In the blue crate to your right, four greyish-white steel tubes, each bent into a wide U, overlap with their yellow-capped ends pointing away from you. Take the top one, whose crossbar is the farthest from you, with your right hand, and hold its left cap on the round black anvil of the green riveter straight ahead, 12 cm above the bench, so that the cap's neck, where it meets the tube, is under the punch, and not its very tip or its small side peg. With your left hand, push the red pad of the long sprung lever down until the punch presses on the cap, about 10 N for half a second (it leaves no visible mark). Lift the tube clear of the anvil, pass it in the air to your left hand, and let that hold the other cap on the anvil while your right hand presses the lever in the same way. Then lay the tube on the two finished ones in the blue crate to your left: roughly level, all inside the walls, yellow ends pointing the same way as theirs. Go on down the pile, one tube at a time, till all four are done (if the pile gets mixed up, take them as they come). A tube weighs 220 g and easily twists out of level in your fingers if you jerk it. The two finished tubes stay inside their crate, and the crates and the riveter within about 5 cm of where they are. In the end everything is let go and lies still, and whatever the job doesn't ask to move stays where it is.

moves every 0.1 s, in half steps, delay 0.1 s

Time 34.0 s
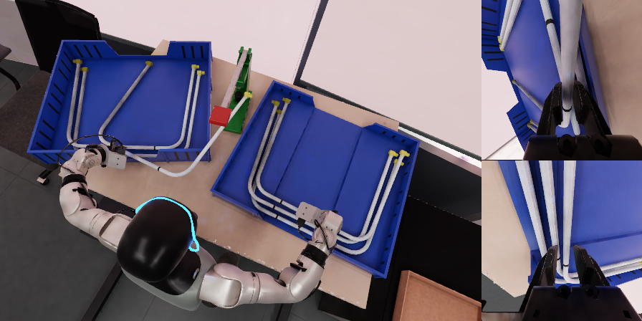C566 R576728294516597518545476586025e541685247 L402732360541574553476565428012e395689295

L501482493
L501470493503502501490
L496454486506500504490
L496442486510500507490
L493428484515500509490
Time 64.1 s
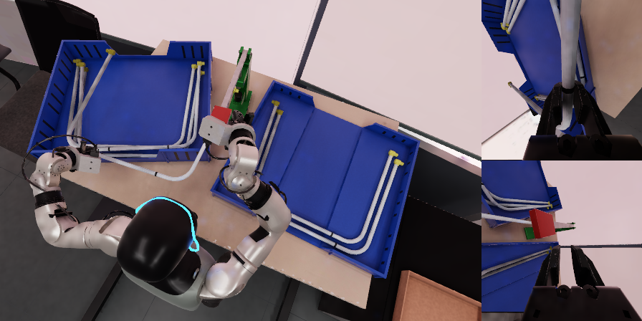C566 R503650345487545588530417547017e527660281 L388709347525577559476564427012e388685279

R578590420497496499500 L491476524512470492490
R575596419498494495500e564584385 L494482536510470493490
R574588420501492493500e544578370 L496486544510470493490
R574586420501492493505 L495496551508470494490
R573582423504490494505 L494496555509472496490
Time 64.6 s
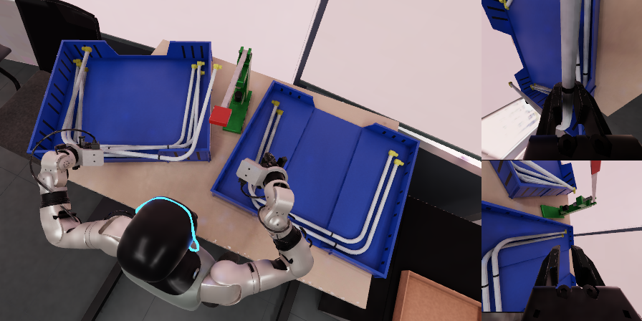C566 R524675328488553584532422554019e541678258 L386708352515575565492566425012e389687280

R581572426507492492500 L495502551508476499490
R586572428507494490500 L494510545506478499490
R590576428507496490500 L495522533507482501490
R592584427503496488500 L497526528508484503490
R593592425499496489505 L499536518507490506490
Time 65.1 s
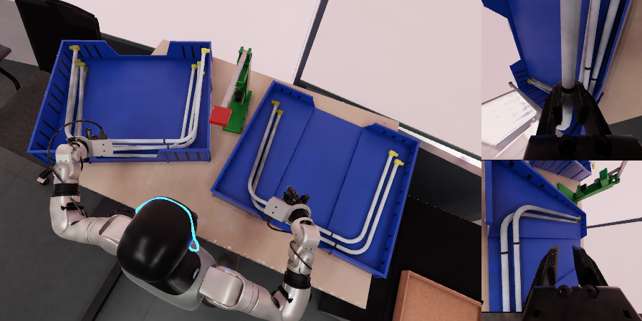C566 R544698310487554583530422555022e537692233 L387713360506574567502567426012e391689285

R591598425496496491505 L504542514507494506490
R579592433482500495500 L504546509506496508490
R567586439472504497500 L506544508508496507490
R550568455455508498500 L504540509508496507490
R539558465445512501500 L504538509509496505490
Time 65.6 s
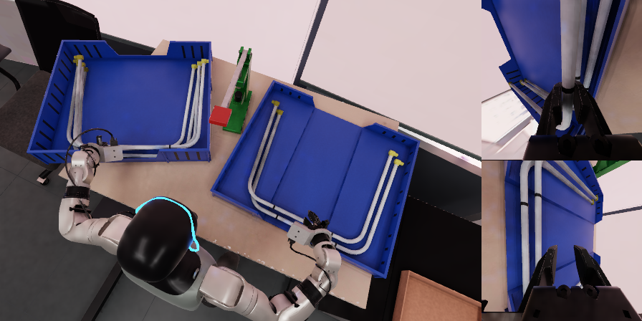C566 R562717297491563577528427562026e535694231 L389725360501575566501566425012e393693284

R531548471435516503500 L502530510508496503490
R527548472432520505500 L500524509508496503490
R524542471435520503500 L499514512508496503490
R523542470440520503500 L499508512509496500490
R519534469452514502500 L499508507506496499490
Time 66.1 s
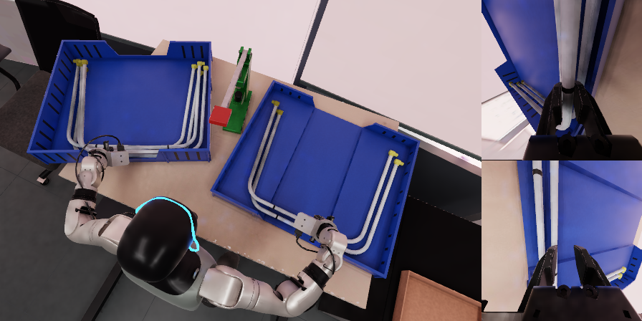C566 R569726294497589545537459583026e539689239 L390732360499574568499568426013e394697284

R514526474465510501500 L499508503
R507518477478504501500e505484506 L498508501
R502510486489502501500e504486498 L498508501
R499506489 L497508499
R499500494 L497506499
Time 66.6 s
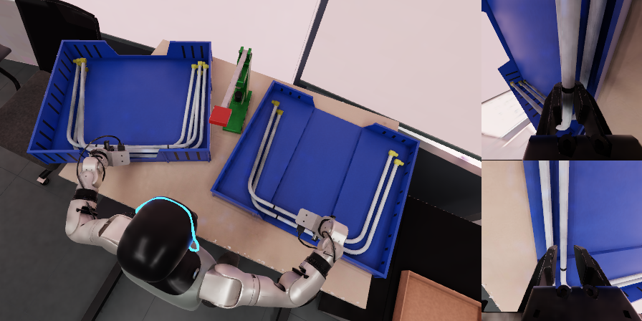C566 R571730292498596528542476587026e541686244 L390732361498572569498569428013e395697284

R501498493 L497506499
R501498493 L497506499
R500500496 L497508499
L499506498
L499506498
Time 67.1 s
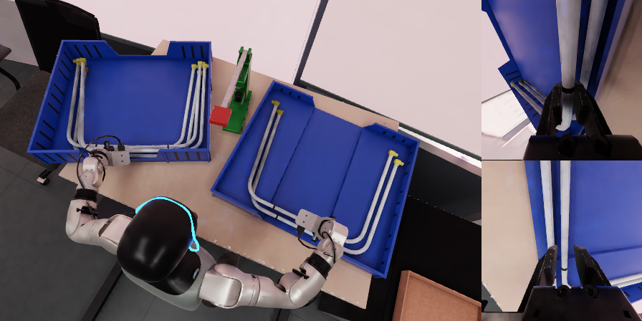C566 R571730291498596527542476587026e541686244 L390732361498572570499570428013e395697284

L499506498
R500506500 L499506498
R499512503 L499506498
R499524507 L498506496497498499514
R498536510 L500504496497498499512
R500538513 L501492484499498498508
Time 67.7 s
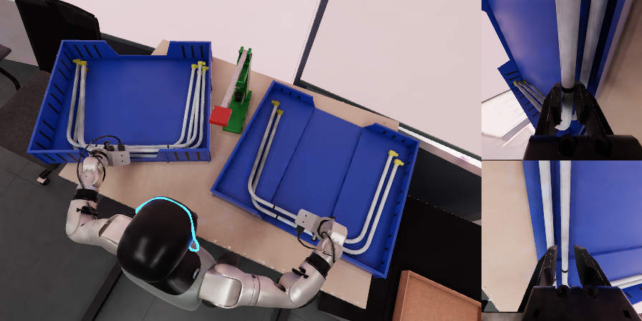C566 R571732292498596528543476587026e541687245 L390733361498572569499569428019e395697283

R501534513 L503472477
R504528514 L513450466504502498500
R504526514 L521432464505504498500
R503520512 L550420479509520496500
R501516508 L575414496515534493500
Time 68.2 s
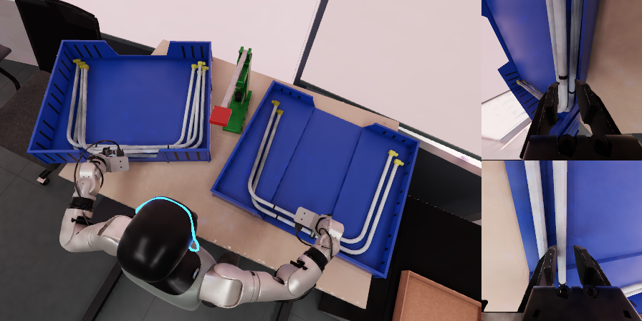C566 R572738295498596528543476587026e540688249 L393727353501574567498567426024e393696278

R498510505500498500482 L610416520517552490493
R495506504500498500482 L632420534518566487493
R496502506502496499491 L645424544518574485492
R497502508504498498500 L645432539515576484495
R499500512514498496500 L638426534513566485495
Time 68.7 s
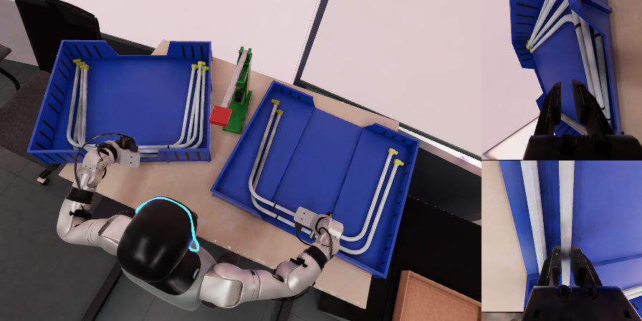C566 R572739295498596528542476587014e540689250 L420709359538563568473577442014e392691285

R501500513522498495500 L632422525510556489500
R501496517533498491505 L621408515506538493500
R505494520541498488500 L612402509501526497500
R504492523546496486500 L605394505498516496500
R504490523547496487500 L603392504497512499500
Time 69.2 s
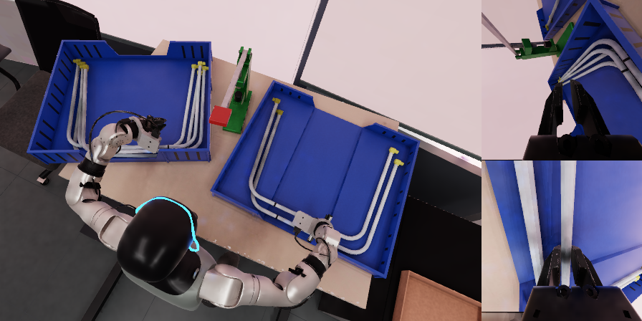C566 R573739297504589546539456581014e539691244 L450687364565554554461584463010e399682304

R502490519541498488500 L601396505496508500500
R501492517535498491500 L598400508495506502500
R500492513523498494490 L594412508495508504500
R500494509514498496490 L586414509498510505500
R500492504506500499490 L573440497504520505490e566442518
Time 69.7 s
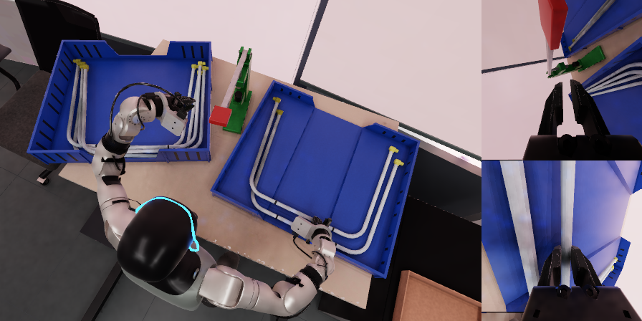C566 R573738299510575566534435568013e537693239 L475660363572551546458586471010e417670320

R500490504 L566460485511528504490e545456508
R497476503 L556490468516540501500
R495462502 L554502454520550500500
R491434504504500498490e506470471 L541502455519544498500
R489414509e510462469 L533498461516536497500
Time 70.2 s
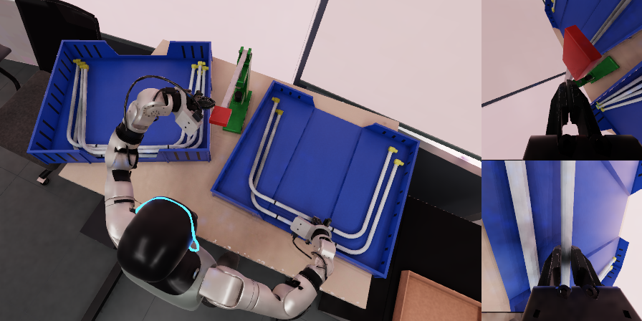C566 R572736299509575565534436569013e537692237 L489656358580551530449585491000e427664322

R479394521505498496490 L518492476511520495500
R468388526505498498490 L508488490505510496500
R459388521507498497490 L505484496502502495500
R453396517508498499490 L503482497
R444418497508496499490 L503482497
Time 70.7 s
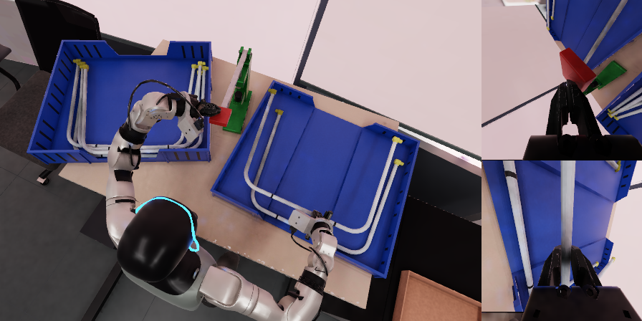C566 R566717300510577564532437571013e539684230 L492658355583550523448585502000e428666323

R442436478508494499490 L501482497
R446458459508494499490 L502484499
R452460458511492495490 L500488500
R470466468513496494490 L498494501
R482472480510496493490
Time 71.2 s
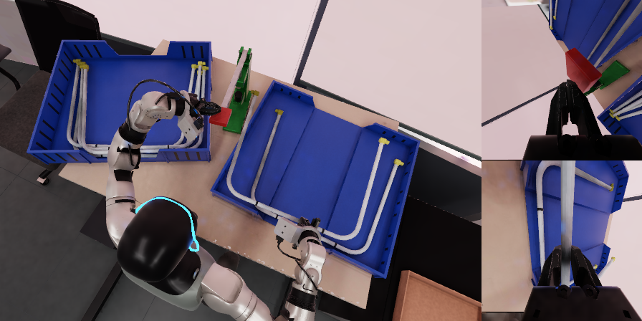C566 R554710292506577564530438572013e534682220 L492656354584549523450586502000e428665323

R495478494508498494490
R501486497505500496490 Le492492497
R506490499 Le492492497
R506494499 L502506499
R506494499 L504506498
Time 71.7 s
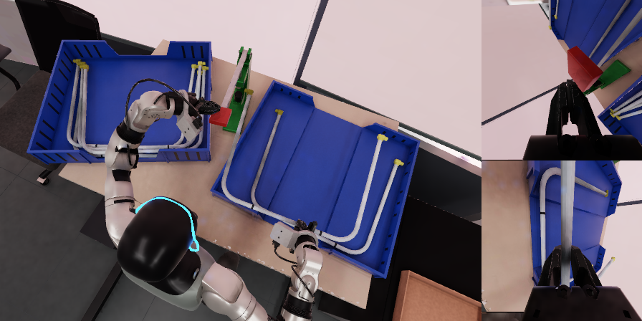C566 R551708290506575566528435571013e532684217 L492655354585548524450587502000e427664322

R506494499
R504494500
R503496501
hold
hold
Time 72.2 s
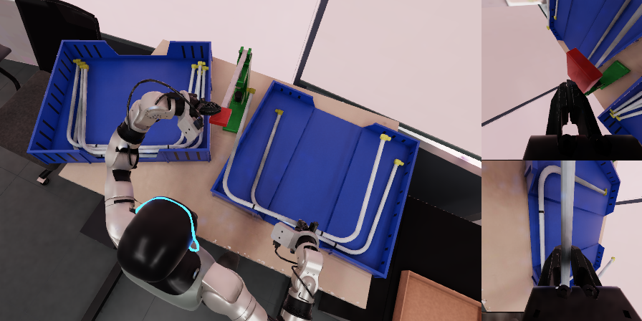C566 R552707290507574567528434570013e532684217 L492656354584548523450587502000e427664322

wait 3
R500504500
R499506503
R490510507
R478514510499500498490
R462510513
R454508514
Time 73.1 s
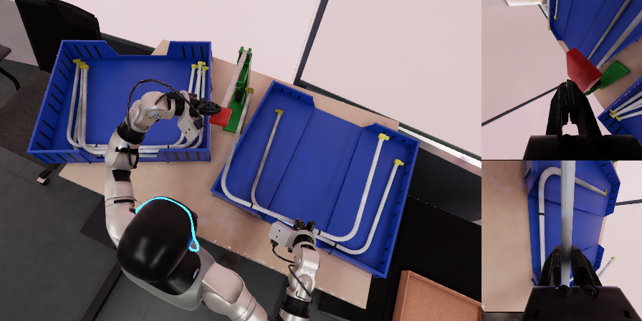C566 R550709291507574567527434570013e532684217 L492656354584548523450587502000e427664322

R451508513 L499508498
R455510512 L499516498499502498500
R467514509 L497542493
R478518505 L497560488
R490518502 L498580486
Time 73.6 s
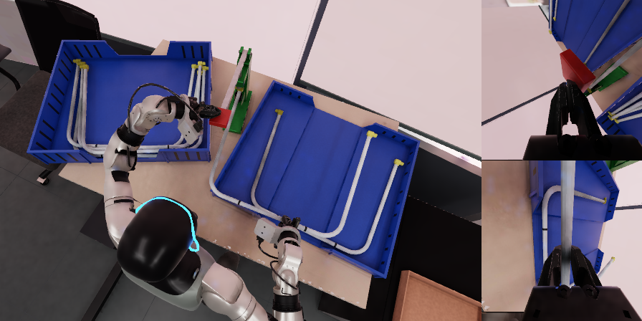C566 R541710294507574567527434570013e532685218 L492661354585548522451587501000e424668322

R496514500 L500590485
R498508501 L499590489
R498506501 L501588493
R497504499 L503574501
R499504498 L502566504
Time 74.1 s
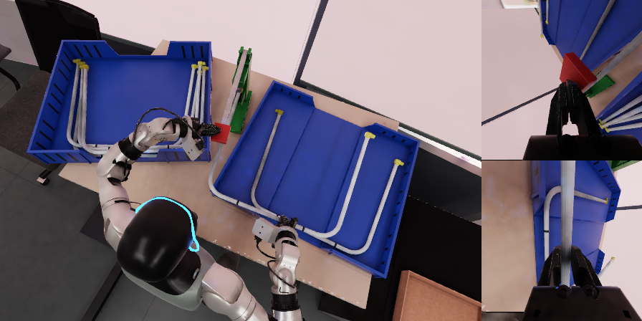C566 R540712294508573567527433569013e532685218 L491682352586547522452588501000e417678319

L502554504
R499504498 L500548504502502504500
L495550504498502510500
L493550503495500513500
L490548502494498516500
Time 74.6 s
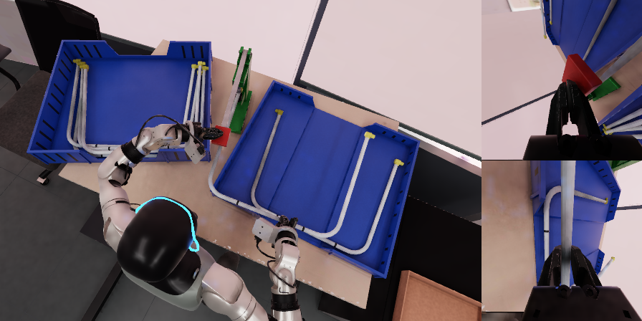C566 R540712294508573568527433569013e532685218 L493685352589540521458591506000e417681318

L490548502494496516500
L489548501494496516500
L489548501494496516500
L489548501494498516500
L487546501494498516500
